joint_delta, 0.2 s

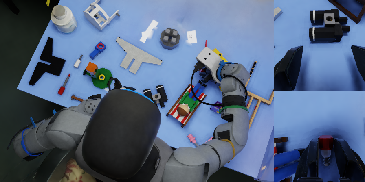R joints -49 -35 35 31 1 28 63, 332 -134 19, 15 44 -88, 94 -35 -1, 20. L joints 23 41 -25 -39 -9 23 -15, 159 39 37, 54 -68 -50, -78 -62 0, 66. Camera -14 -32 1008, 20 8 -98, 36 -93 0

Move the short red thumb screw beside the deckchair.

R497480495455506536517480 L500500500500500500500501
